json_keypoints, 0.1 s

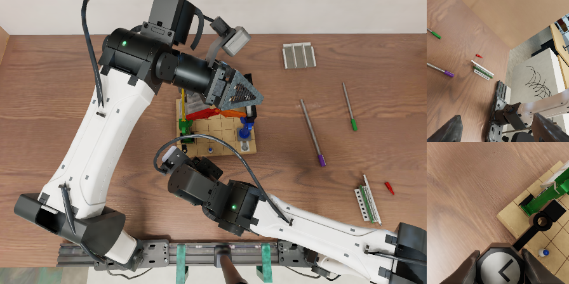R 212 96 153, 54 43 -72, 75 -64 18, 30. L 300 -40 371, -14 -92 -37, -69 -18 70, 53. Camera 62 32 784, 33 -1 -94, 0 -100 0
{"right": {"points": [147.6, 44.9, 240.4, 193.6, 112.2, 148.8, 231.1, 80.4, 158.0]}, "left": {"points": [316.6, 70.1, 415.6, 275.2, -46.7, 396.6, 325.6, -33.5, 345.5]}}

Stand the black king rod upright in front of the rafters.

{"right": {"points": [146.1, 22.8, 257.7, 209.4, 81.9, 174.1, 224.2, 69.3, 178.8]}, "left": {"points": [298.1, 63.5, 412.4, 256.0, -52.4, 390.6, 306.7, -39.2, 341.3]}}
